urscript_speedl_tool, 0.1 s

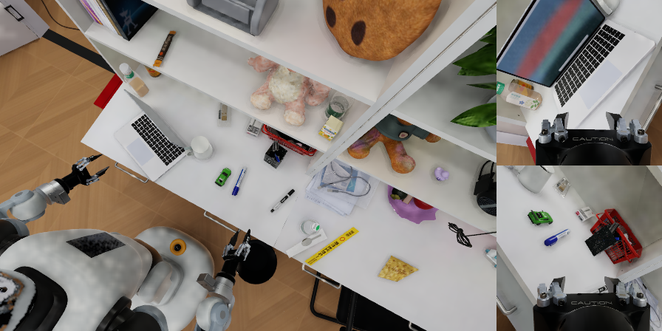R -16 1039 -7, 31 47 83, 72 -69 12, 63. L -589 1062 276, 46 58 67, 17 68 -71, 59. Camera 1167, 0 97 24, 100 0 0

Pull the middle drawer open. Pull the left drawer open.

speedl(in_tool([-0.037, -0.146, -0.002, 0.30, -0.23, -0.61]), a=5) # right
rq_move(112) # right
speedl(in_tool([-0.042, 0.129, 0.014, -0.25, -0.18, 0.65]), a=5) # left
rq_move(119) # left
